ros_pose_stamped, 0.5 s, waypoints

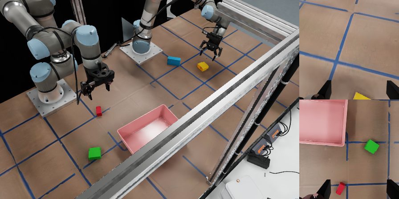R 472 -256 358, 9 -6 -99, 0 -100 6, 88. L 475 552 135, 11 -54 -83, -97 -25 3, 88. Camera 1143 -543 1172, -48 42 -77, 65 76 1
right_pose: {position: {x: 0.4716, y: -0.2563, z: 0.3575}, orientation: {x: 0.998, y: 0.000, z: 0.047, w: 0.031}}
right_gripper: {position: 0.0876}
left_pose: {position: {x: 0.4753, y: 0.5518, z: 0.1354}, orientation: {x: 0.760, y: -0.583, z: 0.218, w: 0.188}}
left_gripper: {position: 0.0876}

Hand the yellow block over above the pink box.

left_pose: {position: {x: 0.4465, y: 0.6489, z: 0.0704}, orientation: {x: 0.590, y: -0.710, z: 0.245, w: 0.297}}
